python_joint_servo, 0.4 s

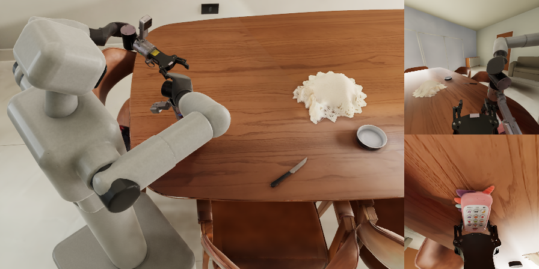R joints 87 -4 -120 -74 30 54 53, 383 18 18, 7 -19 -98, 94 34 0, 69. L joints -59 64 85 -76 -77 -23 -62, 453 174 225, 21 -97 -8, -98 -21 -1, 70. Camera -85 -644 1162, 37 46 -81, 78 -62 0
right.servo_j([1.510, -0.063, -2.099, -1.287, 0.521, 0.946, 0.927])
right.gripper.move(0.069)
left.servo_j([-1.037, 1.113, 1.488, -1.329, -1.348, -0.404, -1.087])
left.gripper.move(0.070)

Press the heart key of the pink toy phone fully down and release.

right.servo_j([1.572, -0.023, -2.087, -1.350, 0.531, 0.954, 0.954])
right.gripper.move(0.071)
left.gripper.move(0.071)
